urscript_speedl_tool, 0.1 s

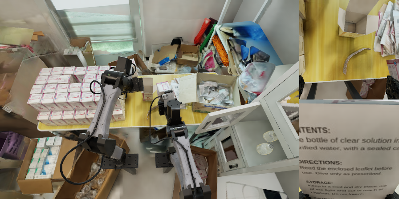R 68 737 424, -16 42 90, 98 -4 19, 55. L -100 667 451, 20 89 41, 97 -24 5, 90. Camera 960, -2 87 50, 100 2 0

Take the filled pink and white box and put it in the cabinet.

speedl(in_tool([0.138, 0.161, -0.171, -0.58, -0.12, 0.42]), a=5) # right
rq_move(125) # right
speedl(in_tool([-0.016, -0.062, -0.048, 0.12, 0.22, 0.41]), a=5) # left
rq_move(10) # left
